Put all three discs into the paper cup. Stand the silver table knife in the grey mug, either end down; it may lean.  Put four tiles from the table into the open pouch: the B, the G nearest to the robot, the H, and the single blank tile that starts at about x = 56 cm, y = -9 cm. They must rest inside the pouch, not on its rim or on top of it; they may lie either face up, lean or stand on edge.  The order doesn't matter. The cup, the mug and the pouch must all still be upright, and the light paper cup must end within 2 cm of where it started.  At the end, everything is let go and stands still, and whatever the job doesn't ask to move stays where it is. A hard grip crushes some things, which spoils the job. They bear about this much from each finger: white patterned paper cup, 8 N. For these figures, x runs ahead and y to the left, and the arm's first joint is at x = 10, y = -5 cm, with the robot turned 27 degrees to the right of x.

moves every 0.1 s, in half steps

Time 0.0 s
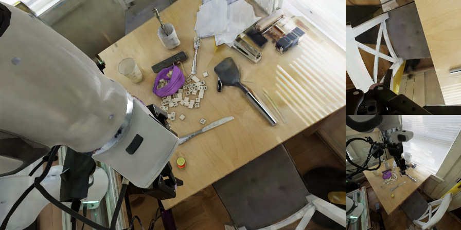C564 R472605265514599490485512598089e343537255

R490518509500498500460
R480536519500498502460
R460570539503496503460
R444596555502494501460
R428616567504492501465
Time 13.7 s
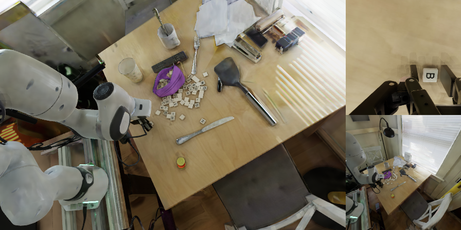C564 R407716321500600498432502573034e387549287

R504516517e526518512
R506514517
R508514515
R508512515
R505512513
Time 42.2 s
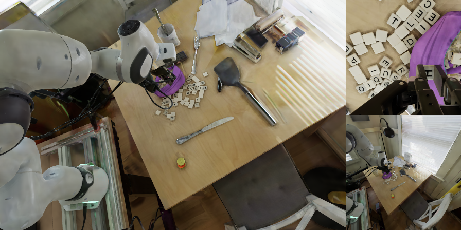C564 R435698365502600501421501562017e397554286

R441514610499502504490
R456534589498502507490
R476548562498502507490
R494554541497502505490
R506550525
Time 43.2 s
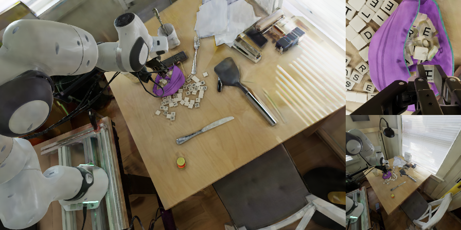C564 R427705376500600499422501563017e399560294

R505516521
R505514519
R505514519
R505514519
R504514517
R503512514
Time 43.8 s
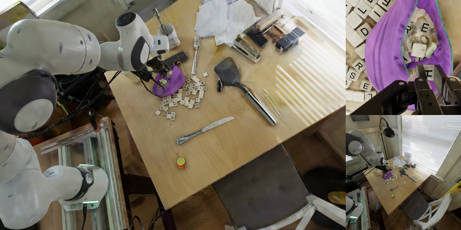C564 R427706378500600500422500563017e400561295

R502508508
R501502504
hold
R500496498
R499496496
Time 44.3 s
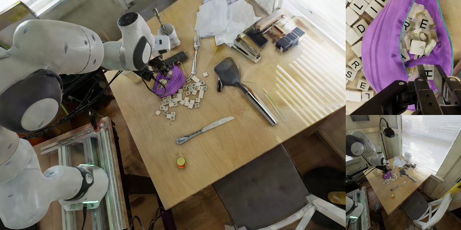C564 R427707379500600500422500563017e401563296

R499496496
R499496496
R499496496
R499496496
R499496496
R499496496
R499496496
R499496496
R499496496
R499496496
R497498495
R497498495
R497500497
hold
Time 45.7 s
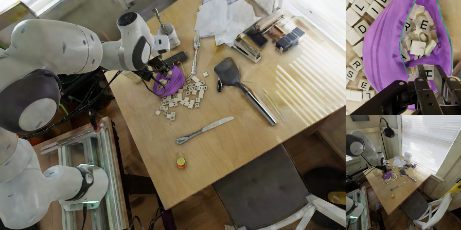C564 R427706379500600500422500562017e400562296

hold
hold
hold
R500500500500500500540
R500500500500500500540
R501480498500500500539
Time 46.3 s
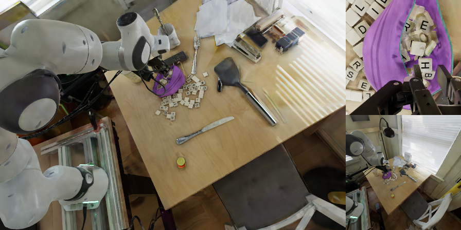C564 R427706379500600500422500562031e400561295

R500460494500500500531
R506450451500500502522
R510446407500500502514
R516460358499500504505
R520472326
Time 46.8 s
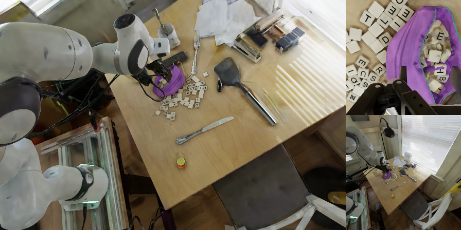C564 R430700367500600499423501564057e397555288

R520484316
R518488316
R515488319
R514486325
R517484327506496499500
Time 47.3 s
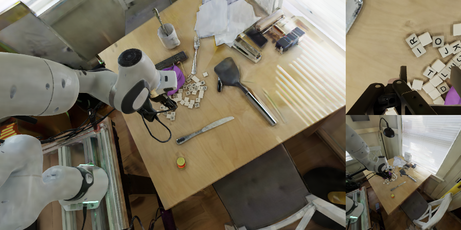C564 R436700332498600498423500564057e390546274

R519484330505496497500
R521484330503496497500
R524486331503496495500
R526486333503496495500
R530488332503496495500
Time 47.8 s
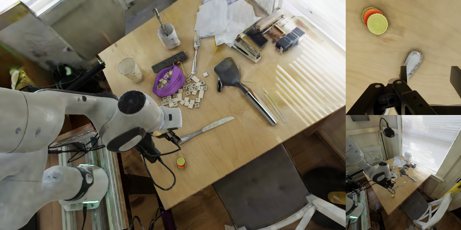C564 R439699298498600499424499565057e382542265

R531516350503496495500
R530544371503496495500
R521566420505494497500
R515580461506494499500
R512578497506496500500
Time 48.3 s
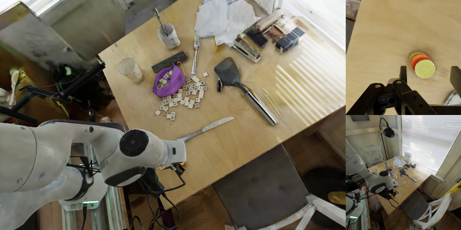C564 R441705276500600498423501564057e386543259

R514570515506498500500
R519554520
R525542518
R526532512
R525526510
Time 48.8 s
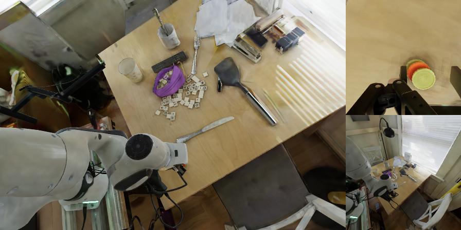C564 R440712277499600499423500564057e395547259

R523524509
R523524509
R521526509
R521528509
R520528507
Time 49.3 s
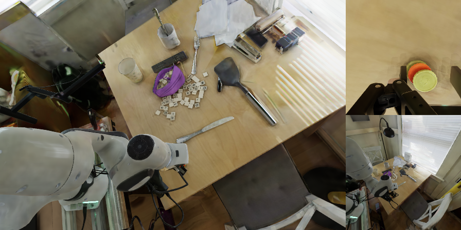C564 R441714277499600499423500564057e398549259

R520526507
R522524507
R522522507
R520520507
R520520507
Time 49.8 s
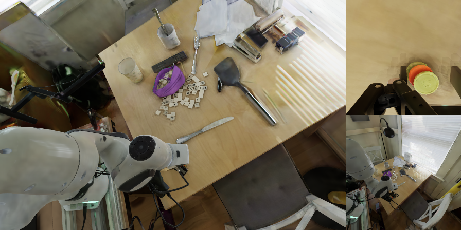C564 R441716277499600499423500564057e399550260

R520518507
R520518507
R520516507
R520516505
R520514505
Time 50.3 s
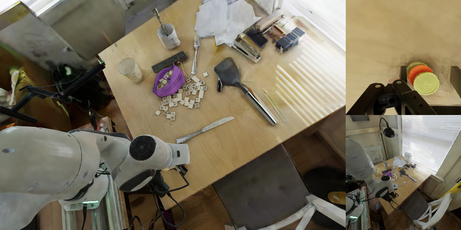C564 R441716277499600500423500564057e400550260

R520514505
R516514506
R511512503
R505508503
hold
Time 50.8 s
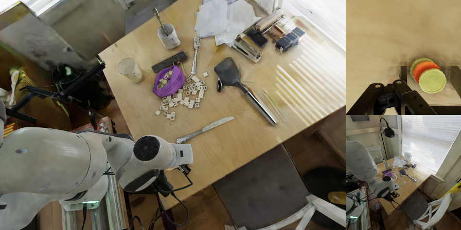C564 R443719278500600500423500563057e403552260

hold
R500496500
R500494498
R500494498
R498494499
R498494499
R498494499
R498494499
R498494499
R498494499
R498496499
R496498499
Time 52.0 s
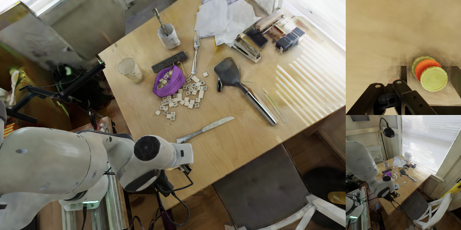C564 R444718278500600500423500563057e403552260

R494498500
R494500500
hold
hold
hold
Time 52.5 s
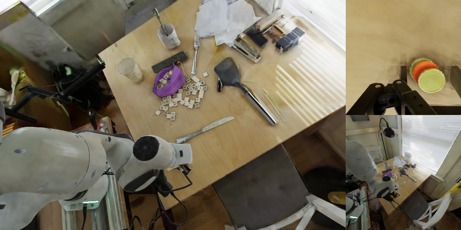C564 R443718278500600500423500563057e403552260

hold
hold
R502500500500500500460
R502500500500500500460
R502500500500500500460
R502500500500500500460
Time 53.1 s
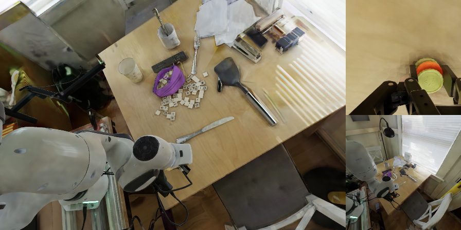C564 R443718278500600500423500563033e403552260

R502500500500500500464
R500500500500500500469
R500500500500500500469
R500500500500500500469
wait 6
R500480500
R500460500
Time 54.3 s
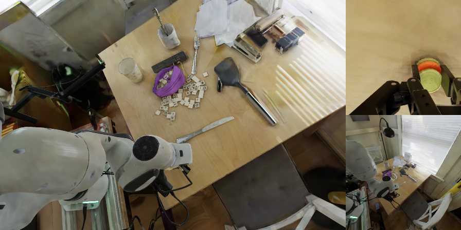C564 R443717279500600501423500563031e401551260

R496416509497500503490
R489378515495500505490
R470372553486498512490
R451380586477496516490
R435412621470496520490
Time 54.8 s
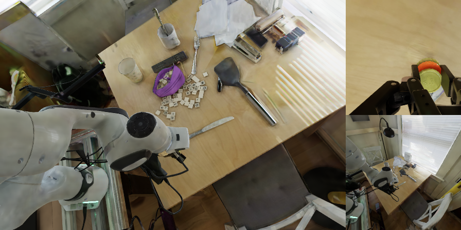C564 R440700288493600494423499564031e384542262

R432438649468498522490
R438456666469502524490
R443468675470504528490
R448476680473504532490
R451486685473504533490
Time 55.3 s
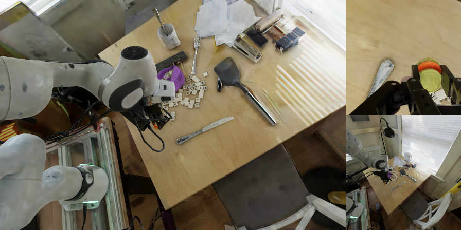C564 R427689315481594472423504563031e381542272

R452494687472506536490
R451498690472506536490
R449500692470506538490
R447502693470506538490
R447504693468506539490
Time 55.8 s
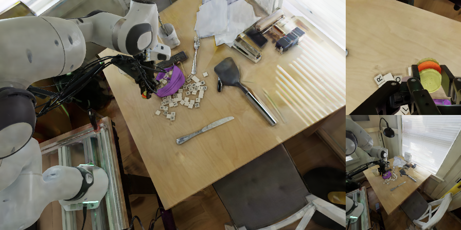C564 R415682345466583455423503564031e399557286

R447506693468506537490
R442508690468508537490
R436512683467508535490
R451518640476510529490
R436524625485510522490
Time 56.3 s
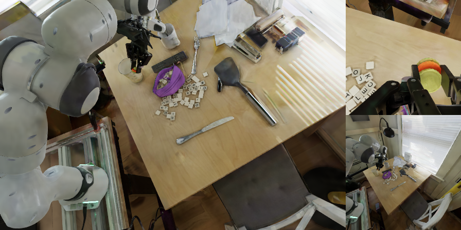C564 R404680373456567441422504563031e406582310

R419522613490510519490
R409522589494510516490
R408526570495508514490
R422540542497506511490
R437552520499506511490
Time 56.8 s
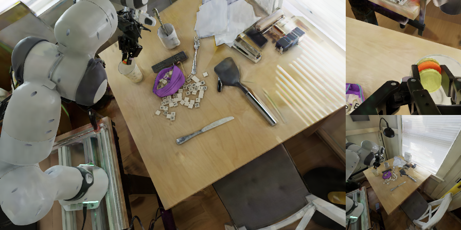C564 R390682385452564439423503564031e401593320

R453558503499506511490
R465560499500508510490
R468556496500508508490
R472548495502508508490e502508501
R474540496502508508490
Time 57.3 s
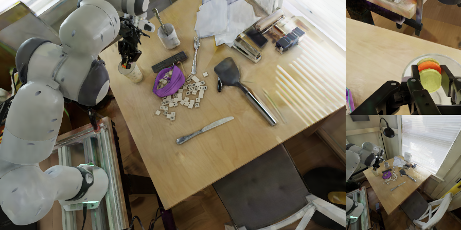C564 R387688384451562439423503564031e401595321

R477534498502506508490
R481528499501504506490
R484522500501504506490
R484520502503504505490
R484520504503504505490
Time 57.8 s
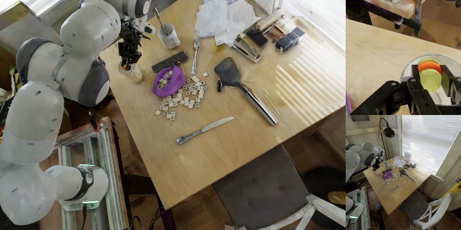C564 R386689384450562440424502565031e401595321

R486520501503504505490
R489516499
R494512500
R496504501
hold
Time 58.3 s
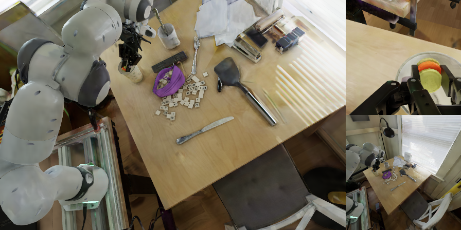C564 R384692384447561441425500567031e402595321

hold
hold
hold
hold
hold
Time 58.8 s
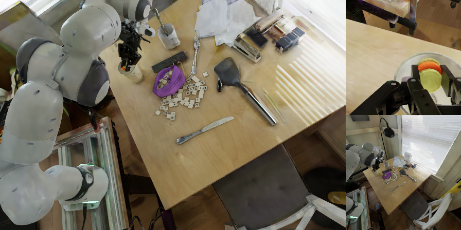C564 R384692384448562441425500566031e401595321

hold
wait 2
R500502500498500500514
R500500500498500500506
R500500500498500500506
hold
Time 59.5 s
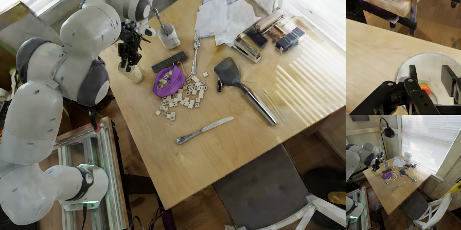C564 R384692384448562441425500566036e401595321

hold
hold
hold
hold
hold
hold
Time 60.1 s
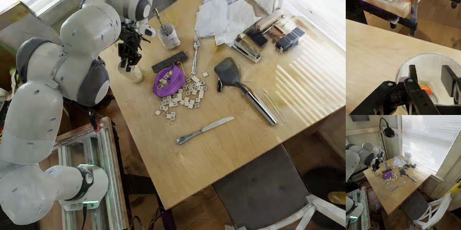C564 R384691384448561441425500566037e401595321

hold
hold
R498504500
R498504500
hold
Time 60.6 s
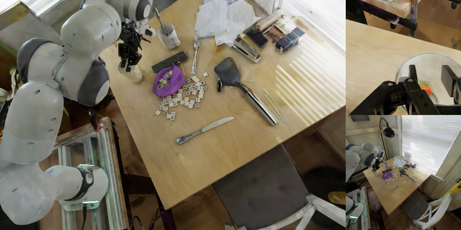C564 R384692384448561441425500566037e401595321

hold
hold
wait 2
R506482509500500500493
R512466516500500500493
R544446512
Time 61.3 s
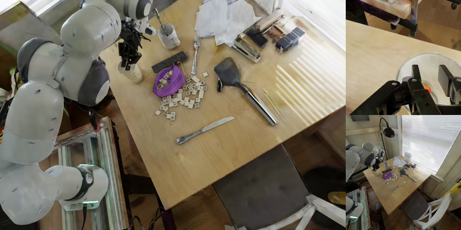C564 R386689384448561440425500566029e401596321

R572434507
R609452475503502497500
R635474446507502494500
R644502406515508484500
R640514376518512475500
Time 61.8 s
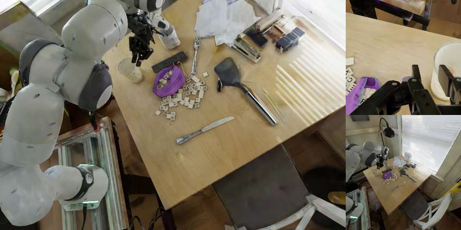C564 R405683380447564445429501570029e405592316

R627522355524514465500
R614522336526514456500
R600522324527514452500
R592524314525514451500
R582528306525514451500e423336373
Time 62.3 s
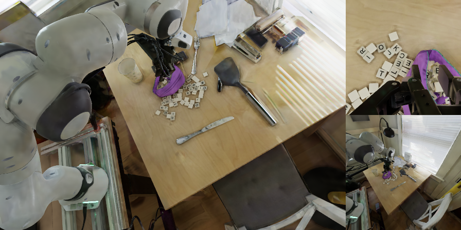C564 R430689360456583466442502581029e410570293

R580530309525514451500e412358388
R582528317525514451500
R580522325527516450500
R582520331527516452500
R582518333527516452500
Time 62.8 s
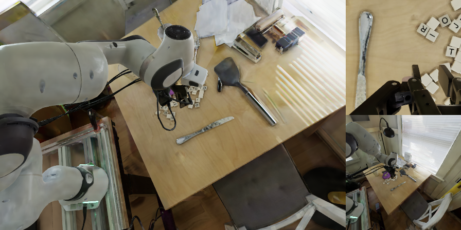C564 R451696332478597486456503590029e402554277

R575534345526514454500
R567550357522512457500
R538568398517506469500
R515578435511500479500
R496572474507496488500
